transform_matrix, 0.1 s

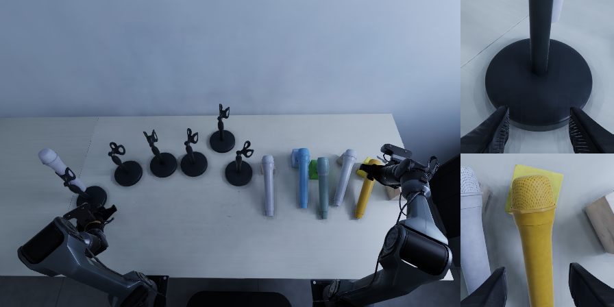R 375 -483 132, 34 -11 -93, -40 -92 -4, 51. L 268 554 38, 66 49 -56, 59 -81 -1, 48. Camera 4 1 967, 48 4 -87, 2 -100 -3
right matrix: 0.852 -0.399 0.339 0.375 -0.386 -0.916 -0.109 -0.483 0.354 -0.038 -0.934 0.132; gripper: 0.051
left matrix: 0.461 0.589 0.664 0.268 0.324 -0.808 0.492 0.554 0.826 -0.012 -0.563 0.038; gripper: 0.048

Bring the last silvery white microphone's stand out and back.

right matrix: 0.854 -0.397 0.335 0.370 -0.384 -0.917 -0.108 -0.482 0.351 -0.036 -0.936 0.141; gripper: 0.052
left matrix: 0.415 0.594 0.689 0.271 0.305 -0.804 0.510 0.556 0.857 -0.001 -0.515 0.053
